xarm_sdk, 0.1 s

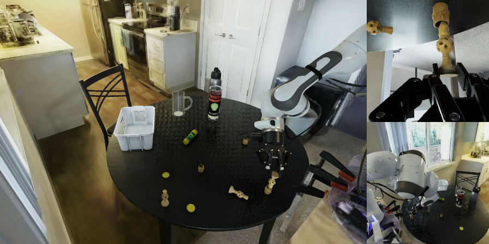R 310 43 108, -54 53 -65, -71 -71 0, 30. Camera 90 678 722, 65 -52 -55, -63 -78 1
arm.set_servo_cartesian([309.7, 42.9, 108.5, 179.7, 49.2, -45.3])
arm.set_gripper_position(289)

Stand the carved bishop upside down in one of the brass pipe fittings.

arm.set_servo_cartesian([312.5, 46.2, 92.6, 179.4, 48.9, -44.8])
arm.set_gripper_position(3)
